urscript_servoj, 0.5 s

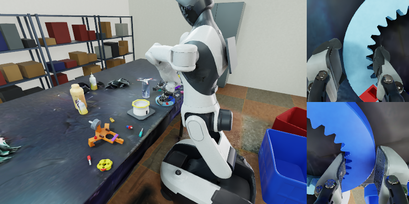R joints 20 -52 -61 -110 64 38 8, 300 -236 27, 1 0 -100, -9 -100 0, 37. L joints 173 117 -129 -85 -112 37 43, 311 -94 26, 50 -5 -86, -9 -100 0, 38. Camera -279 985 684, 46 -75 -47, -85 -53 0
servoj([0.3545, -0.9118, -1.0620, -1.9124, 1.1209, 0.6568, 0.1463]) # right
rq_move(177) # right
servoj([3.0248, 2.0374, -2.2587, -1.4863, -1.9622, 0.6373, 0.7436]) # left
rq_move(175) # left

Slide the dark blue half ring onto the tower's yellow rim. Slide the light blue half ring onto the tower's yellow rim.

servoj([0.3629, -0.9041, -1.0726, -1.9176, 1.1189, 0.6607, 0.1455]) # right
rq_move(255) # right
servoj([3.0163, 2.0300, -2.2573, -1.4989, -1.9641, 0.6404, 0.7422]) # left
rq_move(255) # left
